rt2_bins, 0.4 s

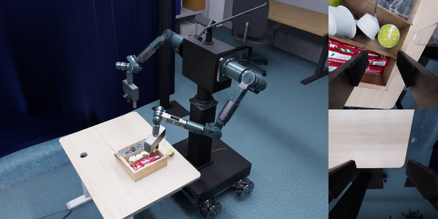R 424 -276 158, 0 0 -100, -1 -100 0, 79. L 517 161 97, -8 -25 -96, -91 -37 17, 47. Camera 1211 1300 1300, -46 -68 -56, -83 56 0

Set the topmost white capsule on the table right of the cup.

0 128 128 128 128 128 128 0 177 119 136 78 120 106 109
